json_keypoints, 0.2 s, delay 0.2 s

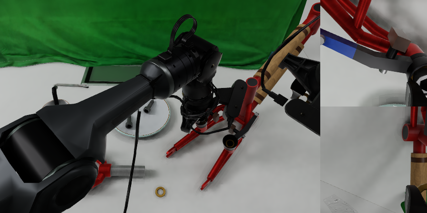R 323 -236 240, 44 -18 -88, 63 76 16, 23. L 388 -67 109, 25 -18 -95, -88 38 -30, 20. Camera 33 40 536, 67 -3 -75, 0 -100 3
{"right": {"points": [270.8, -215.0, 346.0, 309.6, -252.9, 236.8, 336.9, -219.9, 243.6]}, "left": {"points": [358.5, -45.5, 223.0, 371.1, -59.4, 102.8, 405.8, -74.5, 114.8]}}

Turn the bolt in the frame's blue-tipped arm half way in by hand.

{"right": {"points": [270.8, -214.8, 345.9, 311.2, -250.8, 237.1, 335.2, -221.5, 243.1]}, "left": {"points": [352.4, -51.3, 217.9, 377.3, -59.8, 99.7, 386.6, -90.9, 108.7]}}
